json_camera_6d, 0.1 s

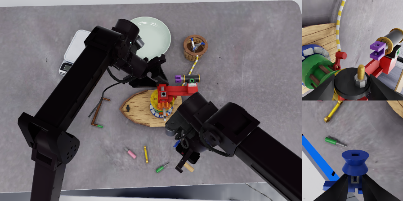R 97 138 604, -23 42 88, 61 -65 46, 16. L 29 -55 664, 71 39 58, 69 -28 -66, 40. Camera 748, 0 -32 -95
{"right": {"position": [0.097, 0.138, 0.604], "rotation": [-0.762, -0.638, 0.108, 0.606, -0.645, 0.465], "gripper": 0.016}, "left": {"position": [0.029, -0.055, 0.664], "rotation": [0.095, -0.877, 0.470, 0.693, -0.281, -0.664], "gripper": 0.040}}

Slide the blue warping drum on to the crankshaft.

{"right": {"position": [0.075, 0.124, 0.593], "rotation": [-0.498, -0.841, 0.211, 0.831, -0.394, 0.393], "gripper": 0.000}, "left": {"position": [0.029, -0.055, 0.664], "rotation": [0.096, -0.878, 0.470, 0.693, -0.280, -0.664], "gripper": 0.000}}
